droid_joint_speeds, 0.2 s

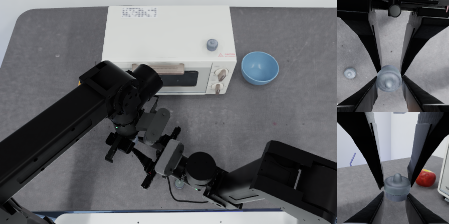R joints 61 112 33 79 1 -2, 234 104 134, 51 86 -2, 86 -51 1, 25. L joints -40 97 87 -80 -2 77, 239 113 161, 0 1 -100, -89 45 1, 30. Camera 5 23 779, 44 0 -90, -2 -100 -1

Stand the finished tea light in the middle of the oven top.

[0.00, 0.00, 0.00, 0.00, 0.02, 0.00, 1.00, 0.01, -0.01, -0.01, 0.03, 0.00, 0.48, 0.80]
